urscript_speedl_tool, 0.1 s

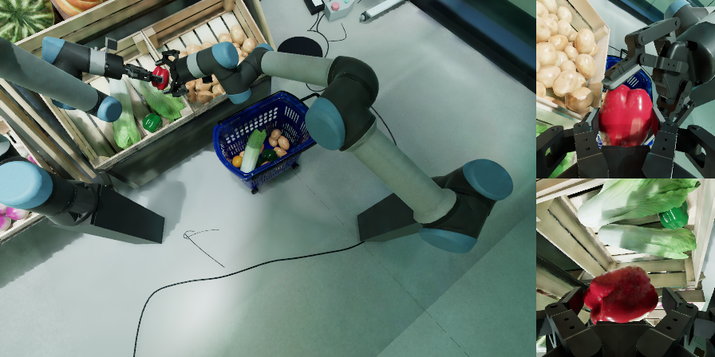R -368 774 639, -88 47 8, 19 50 -85, 85. L -383 768 639, 81 57 15, 51 -54 -68, 54. Camera 1475, 0 94 33, 100 0 0

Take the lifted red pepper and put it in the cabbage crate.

speedl(in_tool([-0.010, -0.007, -0.116, 0.00, 0.10, -0.09]), a=5) # right
rq_move(0) # right
speedl(in_tool([0.000, 0.000, 0.000, 0.00, 0.00, 0.00]), a=5) # left
rq_move(212) # left
